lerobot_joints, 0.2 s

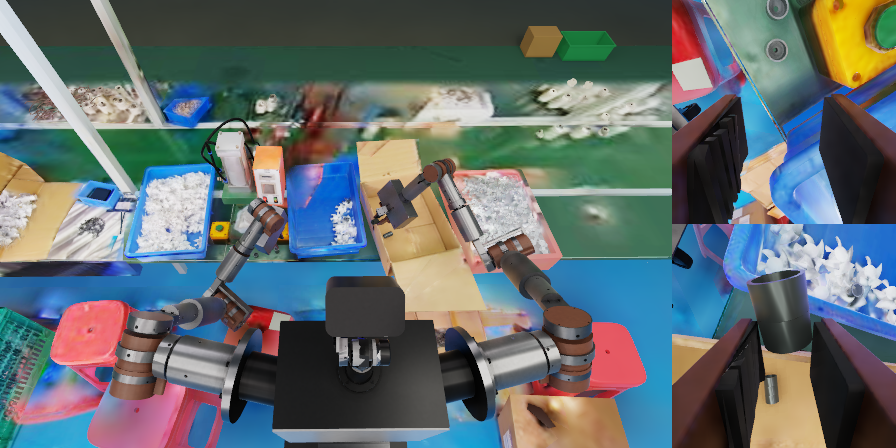R joints -40 76 70 -73 51 100 -78, 546 -122 184, 3 45 -89, 91 35 21, 20. L joints -117 -93 118 -104 -8 117 -109, 497 244 124, 18 -7 -98, 89 -42 19, 31. Camera -189 49 1273, 55 -1 -84, -1 -100 1
{"right_j1.pos": -40.5, "right_j2.pos": 75.8, "right_j3.pos": 70.2, "right_j4.pos": -72.9, "right_j5.pos": 51.5, "right_j6.pos": 99.9, "right_j7.pos": -78.0, "right_grip.pos": 28, "left_j1.pos": -116.6, "left_j2.pos": -93.4, "left_j3.pos": 118.1, "left_j4.pos": -104.4, "left_j5.pos": -7.8, "left_j6.pos": 117.4, "left_j7.pos": -109.4, "left_grip.pos": 43}

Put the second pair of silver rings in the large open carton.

{"right_j1.pos": -39.0, "right_j2.pos": 74.0, "right_j3.pos": 65.5, "right_j4.pos": -70.6, "right_j5.pos": 46.2, "right_j6.pos": 103.6, "right_j7.pos": -77.6, "right_grip.pos": 13, "left_j1.pos": -116.1, "left_j2.pos": -96.8, "left_j3.pos": 117.9, "left_j4.pos": -92.6, "left_j5.pos": -0.6, "left_j6.pos": 113.1, "left_j7.pos": -120.6, "left_grip.pos": 42}
